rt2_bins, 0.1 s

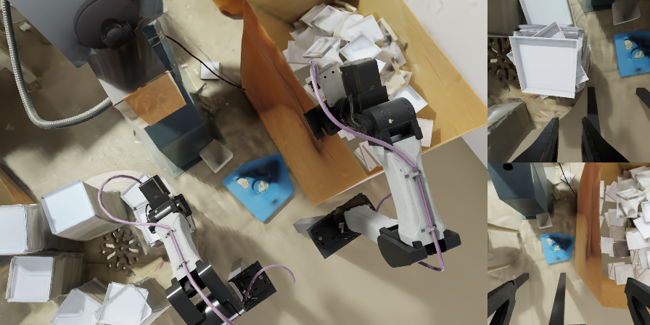R 275 -236 553, 45 -1 -89, 1 -100 2, 90. L 301 229 283, 16 14 -98, -4 -99 -15, 18. Camera 146 71 1319, 16 -10 -98, -54 -84 0

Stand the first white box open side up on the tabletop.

0 128 128 128 128 128 128 0 130 128 117 130 131 128 208
